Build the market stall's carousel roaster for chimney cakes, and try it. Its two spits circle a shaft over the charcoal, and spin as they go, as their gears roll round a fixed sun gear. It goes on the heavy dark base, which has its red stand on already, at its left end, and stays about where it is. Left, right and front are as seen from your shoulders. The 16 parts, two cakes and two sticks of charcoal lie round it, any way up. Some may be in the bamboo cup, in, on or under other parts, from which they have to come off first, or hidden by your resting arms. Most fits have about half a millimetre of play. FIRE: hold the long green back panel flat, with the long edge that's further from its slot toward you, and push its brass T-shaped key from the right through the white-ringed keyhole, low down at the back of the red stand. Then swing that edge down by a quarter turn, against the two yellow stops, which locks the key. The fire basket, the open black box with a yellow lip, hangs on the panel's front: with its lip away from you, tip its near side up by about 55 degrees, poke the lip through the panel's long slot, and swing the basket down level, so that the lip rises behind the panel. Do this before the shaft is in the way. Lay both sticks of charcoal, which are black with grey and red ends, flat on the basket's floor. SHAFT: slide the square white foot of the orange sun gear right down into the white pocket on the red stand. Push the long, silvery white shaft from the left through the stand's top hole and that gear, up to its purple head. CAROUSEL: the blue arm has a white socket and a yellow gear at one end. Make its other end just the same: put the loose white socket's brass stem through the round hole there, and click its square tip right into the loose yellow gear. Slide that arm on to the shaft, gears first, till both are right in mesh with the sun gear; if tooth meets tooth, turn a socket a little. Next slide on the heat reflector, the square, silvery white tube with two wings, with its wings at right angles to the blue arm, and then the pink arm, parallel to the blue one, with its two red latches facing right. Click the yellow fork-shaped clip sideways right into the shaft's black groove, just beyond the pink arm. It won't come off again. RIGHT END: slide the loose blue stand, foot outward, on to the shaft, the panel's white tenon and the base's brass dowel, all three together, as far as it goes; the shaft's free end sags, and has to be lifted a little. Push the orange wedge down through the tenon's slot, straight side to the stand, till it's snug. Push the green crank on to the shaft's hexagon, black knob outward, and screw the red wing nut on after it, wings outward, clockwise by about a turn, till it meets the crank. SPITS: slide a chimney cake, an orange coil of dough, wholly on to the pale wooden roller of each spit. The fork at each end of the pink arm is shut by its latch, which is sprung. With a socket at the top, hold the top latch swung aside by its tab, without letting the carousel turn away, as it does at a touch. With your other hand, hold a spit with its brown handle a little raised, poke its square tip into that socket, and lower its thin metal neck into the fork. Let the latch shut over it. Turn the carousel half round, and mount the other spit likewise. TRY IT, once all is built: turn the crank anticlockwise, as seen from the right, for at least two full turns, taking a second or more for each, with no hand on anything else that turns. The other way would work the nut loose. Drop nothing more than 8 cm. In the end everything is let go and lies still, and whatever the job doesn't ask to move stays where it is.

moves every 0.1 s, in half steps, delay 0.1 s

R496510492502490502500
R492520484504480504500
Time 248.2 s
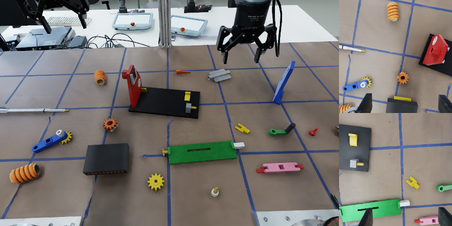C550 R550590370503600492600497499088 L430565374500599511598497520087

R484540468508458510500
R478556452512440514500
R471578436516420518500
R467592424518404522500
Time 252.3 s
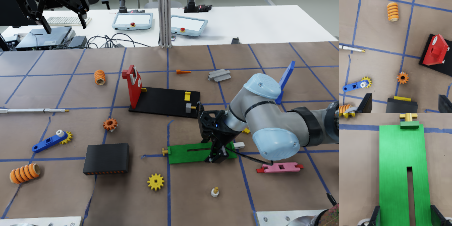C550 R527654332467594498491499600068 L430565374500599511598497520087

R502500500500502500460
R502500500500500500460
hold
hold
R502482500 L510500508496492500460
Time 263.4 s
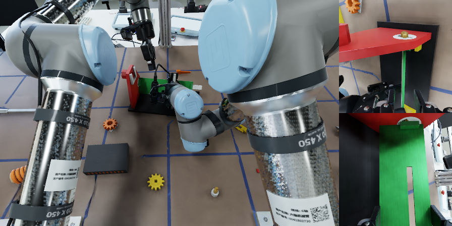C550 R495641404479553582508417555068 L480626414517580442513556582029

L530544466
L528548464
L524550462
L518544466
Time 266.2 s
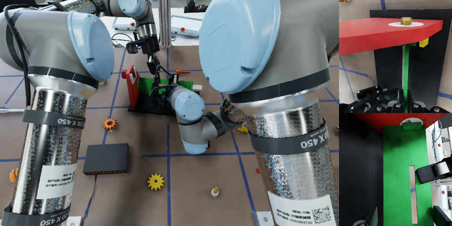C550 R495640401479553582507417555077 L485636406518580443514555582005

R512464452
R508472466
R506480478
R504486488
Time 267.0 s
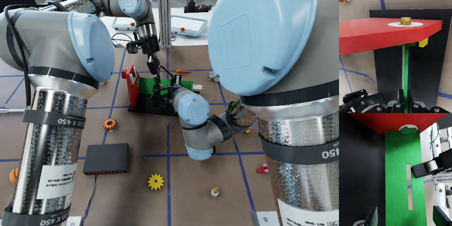C550 R497636395479553582508417555077 L485636406518580443514555582005

hold
hold
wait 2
L500500500510500498495
L500498500520500498495
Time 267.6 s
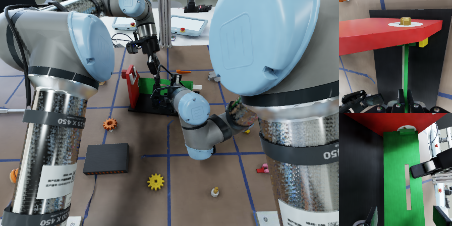C550 R497635395479553582508417555077 L485637406518580443514555582005

L500496500532500496495
L498494500542500494495
L498494500548500494495
L498492498552502494495
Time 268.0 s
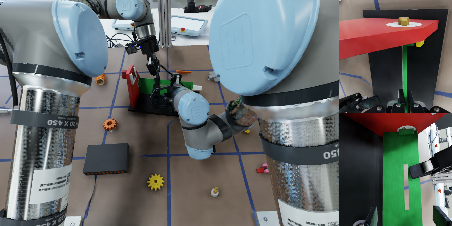C550 R497635395479553582508417555077 L485637406520586452515546588005

L498494498554500492495
L498494496554500492495
L500494496554500492495
L500494496554500492495
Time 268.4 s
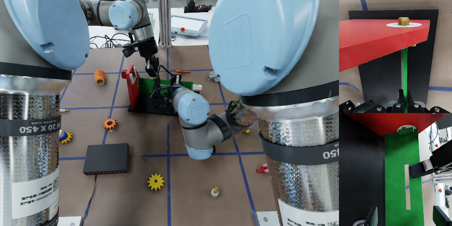C550 R497635395479553582508417555077 L484637406523593472516525596005

L500494496548500492495
L500496496542500494495
L500496496528500496495
L500496498518500498495
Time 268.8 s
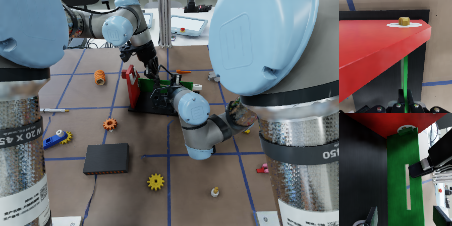C550 R497635395479553582508417555077 L484637406526596491516505599005

L500496498510500498495
L500496498
L500496498
L500496500
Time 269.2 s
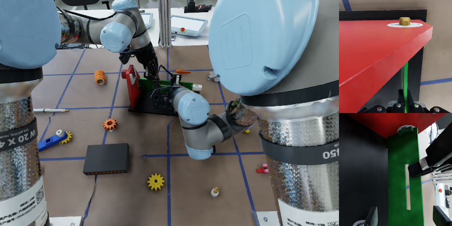C550 R497635395479553582508417555077 L484637406526596497516499599005

hold
hold
hold
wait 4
R502484490 L500500500500500500516
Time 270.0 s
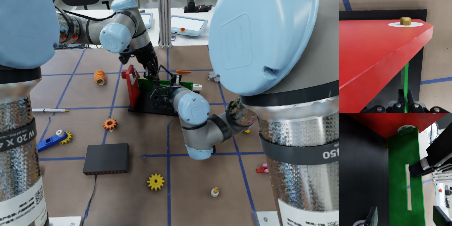C550 R497635395479553582508417555077 L484636405527596497516499599005

R504468480 L500500500500500500516
R510434458 L500500500500500500516
R514404440 L500500500500500500516
R517394432498500500500 L500502498500500500507
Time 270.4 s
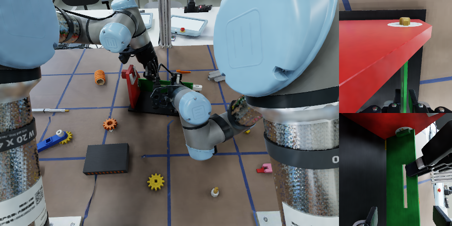C550 R498632392479553582508417555077 L484636406527596497516498599017

R519394428496498498500
R519418432486496496460 L496484500
R516442438478494494460 L490466500
R514484442460490490460 L482436500500500502500
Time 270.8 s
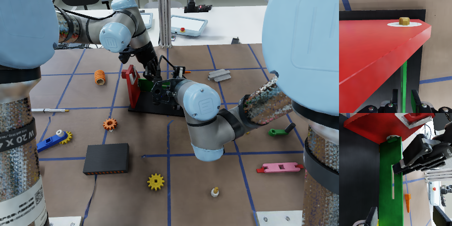C550 R500620384479555581507418557077 L484635406527596497516498599021

R514520448444486486490 L476412500
R514558446424482481465 L468404488502508504540
R514582444406478479481 L464406476504516504540
R517590434394476481492 L452410444508534506540
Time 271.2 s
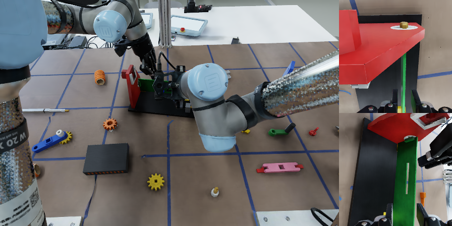C550 R501621378478572566499432573036 L482627405526597497517498599021

R519590424384476485491 L445414418510550508540
R521578410380480493500 L429428381512568512540
R523564398376484499500 L417438355514584514538
R521542392376492507500 L405458335514596514526
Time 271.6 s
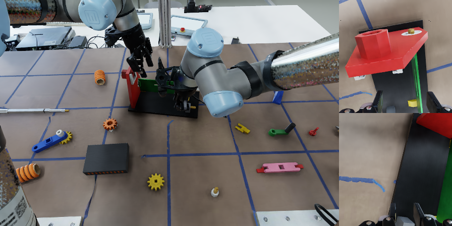C550 R503633370480595524486473595028 L475616397522597497535495593061

R521528388374498513500 L399474321514604516526
R517504390374506521500 L399488321512604514515
R513486392376512525500 L403496327510602514500
R507464400378520529500 L411512341508592512500
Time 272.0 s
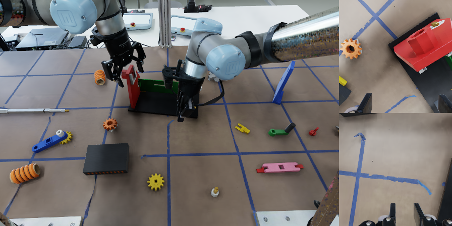C550 R506638355475591467484530594028 L462611374513599495574493567087

R503448410380526531500 L419528357506584512500
R499432424382534533500 L427560369504576510500
R494422438384540533500 L431588381504572510500
R490410456386548531500 L439618394502564508500
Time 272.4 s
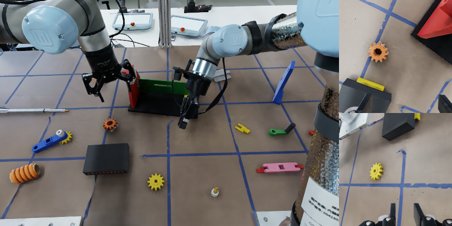C550 R506633345461565435487566574028 L454614359508600494591495541087

R490404470390554531500 L445636404502558508500
R490400490392560527500 L453632418500548506500
R490398506394564525500 L461622430500542506500
R492402522398566519500 L470598446500532504500
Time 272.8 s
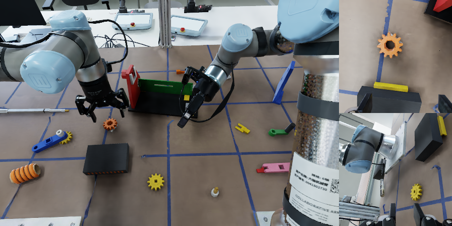C550 R505622339440525424488591539028 L447629347503600494599498517087

R494404536400568515500 L476578458500524504500
R496418540412560511500 L484552472500516502500
R498430540422554509500 L490534482500508502500
R500446534440542506500 L494520490
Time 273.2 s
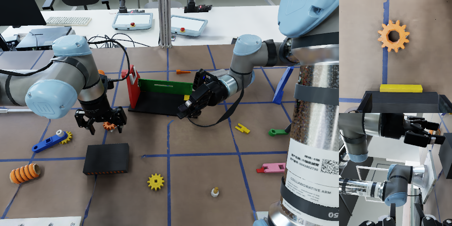C550 R504610342421491440487599502028 L444639342501600494600499506087

R502460528454534504500 L498510494
R502474518470522502500 L498506496
R502486512480514502500 L500504498
R500492506490508502500
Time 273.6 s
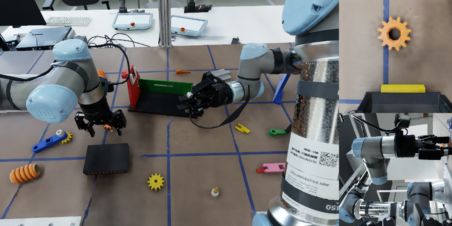C550 R504605346413478456484597484028 L443640341500600494600500504087

R500498504494504502500
hold
hold
hold
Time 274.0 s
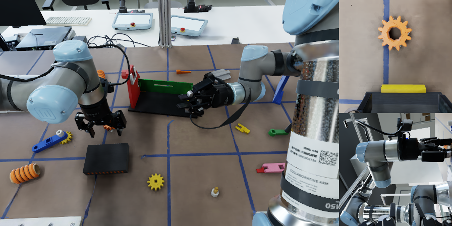C550 R504604346412476459482597481028 L443641341500600494600500504087

hold
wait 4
L500516498498500500500
L500534498496502500500
L500552496
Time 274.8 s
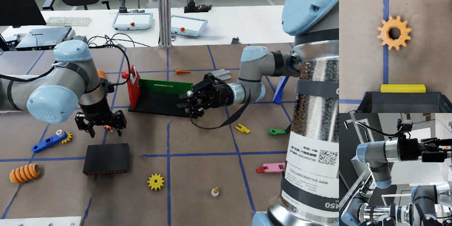C550 R504604347412476459482596481028 L443641341500600494600500504087

L500564494
L500568492
L500566492
L500560494
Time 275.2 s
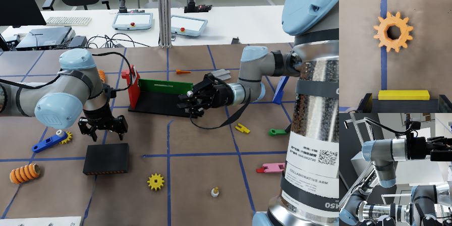C550 R504604347412476459482597481028 L443648340500600492600500504087

L500552494
L500538496
L500524496
L500514496498500498460
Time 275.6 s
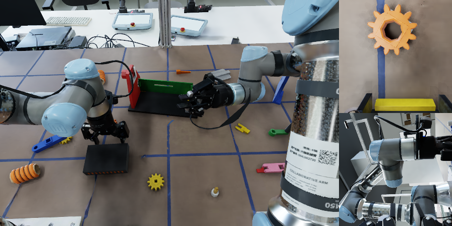C550 R504604347412476459482597481028 L443654340500600492600500504087

L500508498498500498460
L500504498498500498460
hold
L498502498500500500460
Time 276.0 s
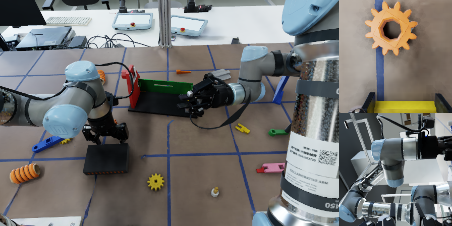C550 R504604347412476459482597481028 L444655340501600492600500504080

L498502498500500500460
L498502498500500500460
hold
L498484498
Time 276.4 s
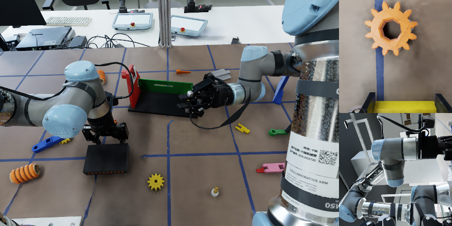C550 R504604347412476459482597481028 L444655340501600492600499504080

L498466498
L500432498
L500404502
L514392508504494490490
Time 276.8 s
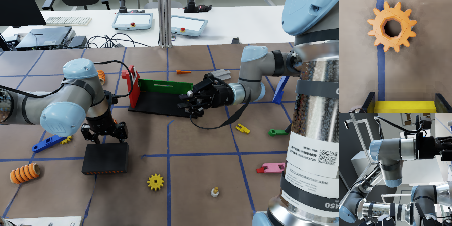C550 R504604347412476459482597481028 L443652339501600491600499504080

L528388512508490480490
L558382522518478458490
L582376531524468440490
L606366541533460422490
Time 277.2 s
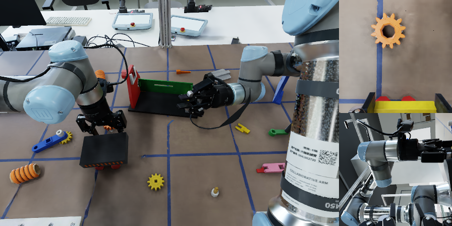C550 R504604347412476459482597481028 L447639341510599495599491508080

L620356545537454410490
L630348551539452404490
L634342553541450400490
L634340553541450398490
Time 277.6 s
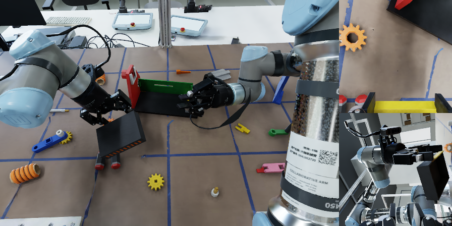C550 R504604347412476459482597481028 L461623346542590513587456522080

L634340551543450398490
L626348545539454404490
L616358539537460412490
L588392523527470432490
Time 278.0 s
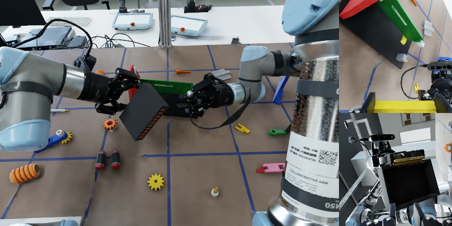C550 R504604347412476459482597481028 L476605354568562539556422526080

L576408515522476442490
L568420511520480448490
L556434508516482456490
L548444506514486464490
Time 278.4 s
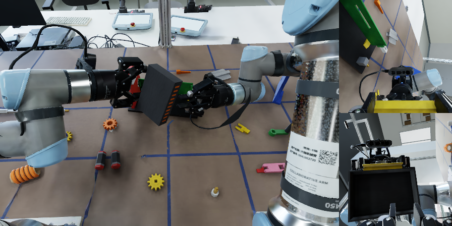C550 R504604347412476459482597481028 L486593357575539553531408523080

L534460504510490474490
L522474504506494484490
L512484502504496490490
L506492500
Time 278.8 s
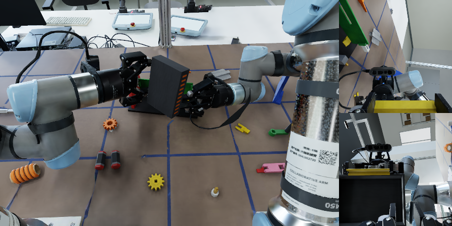C550 R504604347412476459482597481028 L490588358577527558519404519080

L504496500
hold
hold
hold
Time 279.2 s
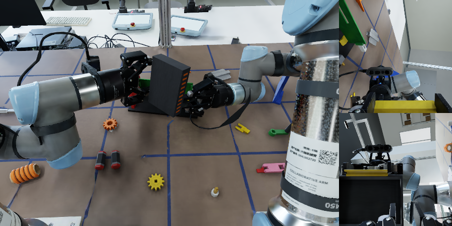C550 R504604347412476459482597481028 L491587358577525559517403519080

hold
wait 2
R486494492500498498500
R470490482498496498500
R454486474498494496500
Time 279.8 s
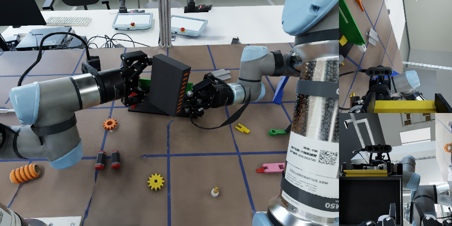C550 R504604346412476459482597481028 L491587358577525559517403519080

R444482466498494496500
R440482466
R440482468
R448484472
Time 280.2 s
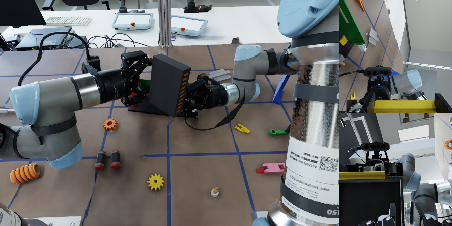C550 R498603343413477457484597480028 L491587358577525559517403519080

R456486476
R470490484
R480492490
R490494494500500500472
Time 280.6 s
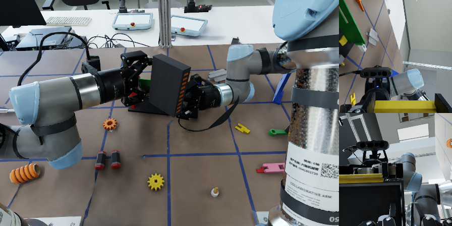C550 R493601340413477457485597479028 L491587358577525559517403519080

R494496496500500500472
R498496498500500500472
hold
R498498498500500500486
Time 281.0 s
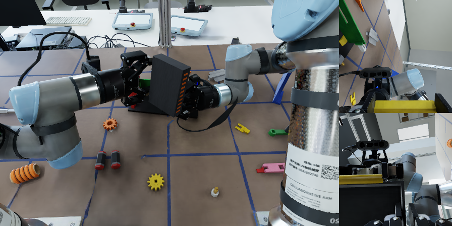C550 R492601340413477457485597479009 L491587358577525559517403519080

hold
hold
hold
L500498500500500500514
L500498500500500500508
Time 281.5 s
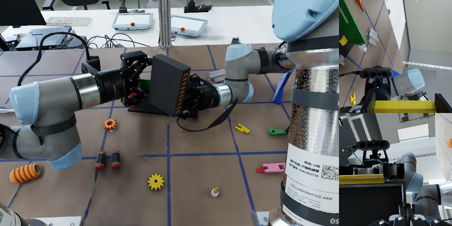C550 R492600340413477457485597479004 L491587358577525559517403519080

L500498500500500500508
L500498500500500500508
L500498500500500500507
hold
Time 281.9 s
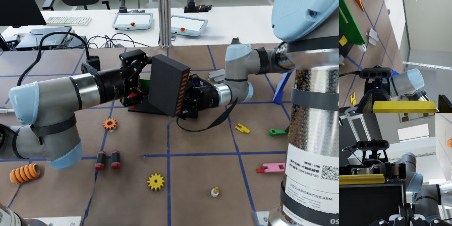C550 R491600339413477457485597479004 L491587358577525559517403519087

L486496490
L472492480
L460488474496500502460
R502500502 L450486470492500504460
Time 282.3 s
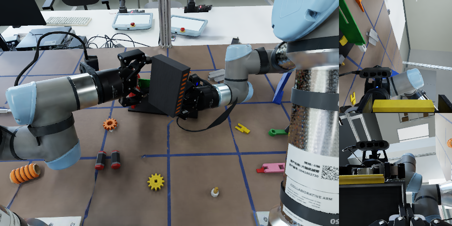C550 R491600339413477457485597479004 L489586357577525559517403519087

L456488492478500510460
L464492514464498516490
L474498548442498524460
L481500576424496531460
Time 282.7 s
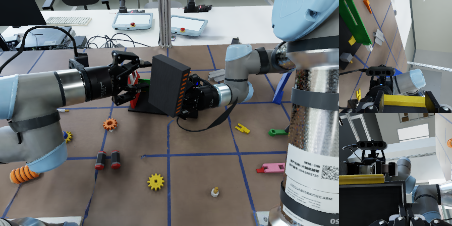C550 R492600339413477457485597479004 L484585356575532557520406527053

L487506596410496537460
L491508608398494543460
L491522618390492549464
L491536624384490555479
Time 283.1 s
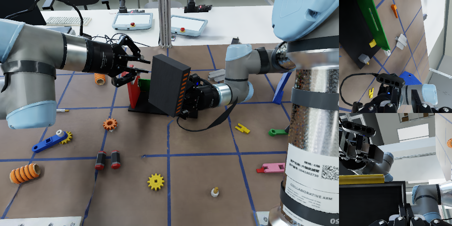C550 R492600340413477457485597479004 L482586367569556545529421554015

R500506506498498488496 L489564626382486561491
R502512512498496476496 L489586628383482567494
R506524524496494454496 L489616626389480573500
R506522524496494456496 L493598592420484557500
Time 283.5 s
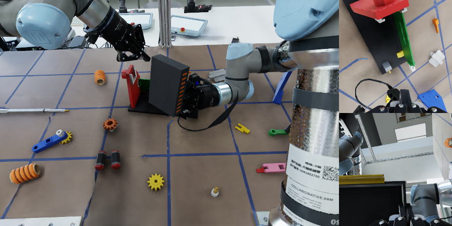C550 R492601340412481456489597479004 L481592382551585515539462584000

R510532534495492436496 L493614590426484557500
R512536540495490426496 L493630588432484559500
R510532538495492432496 L495608570448488548499
R514538546495490418496 L495624574446486552499
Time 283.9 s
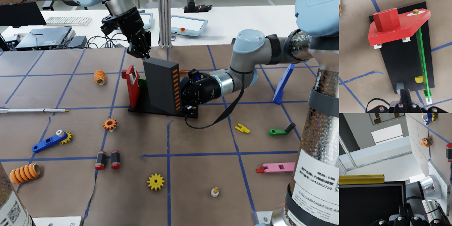C550 R493605343412500452513596477004 L480605394528595487537502593000

R516544552495490408496 L495626572450486552499
R518550558495488396496 L495634576448484554499
R521554566495486386496 L495624570452486550499
R523556570495486382496 L496612562458488546499
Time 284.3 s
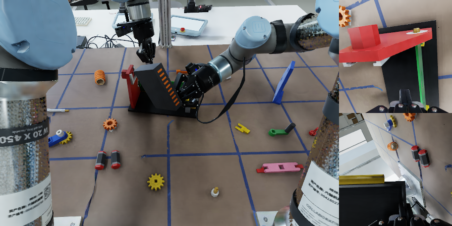C550 R495610349421530447548584476004 L479620404509594467527530592000

R523556572495486378496 L498590548466490536499
R525556572495486378496 L498572538474492530499
R525558576495486382496 L500550524482496520499
R527558578495486384496 L500532514490498512499
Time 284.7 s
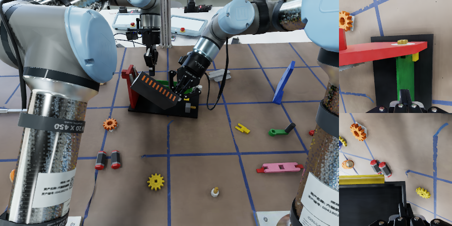C550 R498617357449561440584550479004 L478631410496588453517547587000

R525556586497488404496 L500520506494498506499
R525554592497490420496 L502512502
R521550598498494446496 L502508500
R519548600498496466496 L502506500
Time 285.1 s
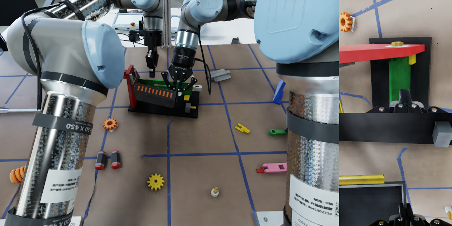C550 R501624367481575437598510483004 L478633412494586450514550585000

R515542588498498482496 L502506500
R513534574498498492496
R510524550
R506516530
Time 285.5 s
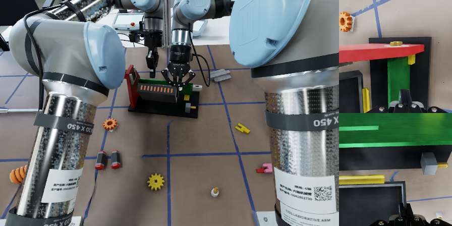C550 R503629378490577437599500484004 L478634412493586450514551585000

R504510516
R502506508
hold
hold
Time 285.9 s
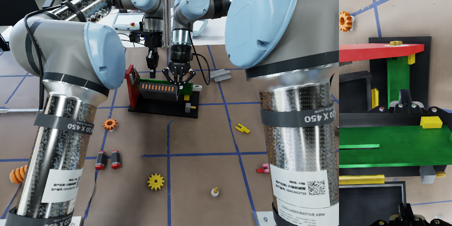C550 R504630381491576436599499485004 L478634412493586450514551585000

hold
R500498496
R500498496
R500498496
hold
R498496500
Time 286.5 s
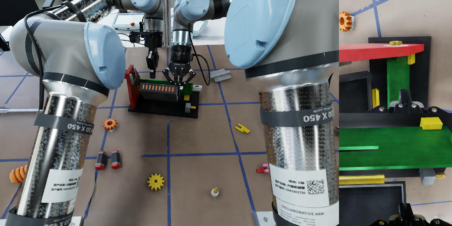C550 R504631381491576436599499485004 L478634412493586449514551585000

R498496500
hold
hold
hold
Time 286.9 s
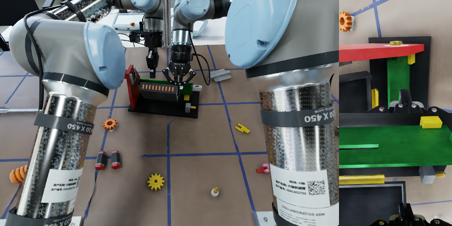C550 R504630381491576436599500485004 L478634412493586450514551585000

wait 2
R502504512502500498496 L498502496
R504508524 L496504492
R504512538504498498496 L494508486
R506518546504498498496 L492510484
R508514546 L492510482
